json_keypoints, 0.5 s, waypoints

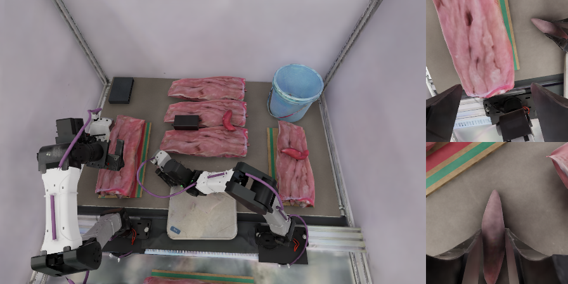R 229 171 23, 46 70 -55, 84 -55 0, 29. L 192 327 231, 49 -8 -87, -16 -99 0, 91. Camera -110 -48 968, 47 2 -88, 4 -100 0
{"right": {"points": [174.1, 87.8, 89.6, 208.4, 184.7, 23.0, 249.3, 158.0, 23.2]}, "left": {"points": [133.7, 336.6, 335.5, 183.2, 272.5, 231.1, 200.7, 381.7, 230.9]}}

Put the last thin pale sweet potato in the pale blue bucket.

{"right": {"points": [214.3, -8.9, 223.9, 274.8, 69.9, 155.8, 289.0, 55.9, 155.2]}, "left": {"points": [133.6, 336.7, 335.4, 183.0, 272.6, 230.9, 200.5, 381.9, 230.8]}}
